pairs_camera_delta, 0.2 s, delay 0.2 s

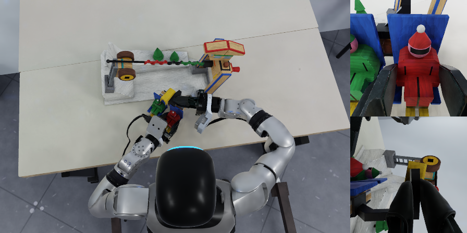R 4 -47 919, -99 -10 4, 0 -35 -94, 8. L -9 6 993, 57 -65 50, 81 54 -23, 42. Camera 1013, 0 -31 -95

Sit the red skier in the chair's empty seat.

R: position x=+0 y=+0 z=+0 grip=-8 | L: position x=+2 y=-2 z=+3 rotation rx=-0.3 ry=-0.1 rz=-0.2 grip=-14
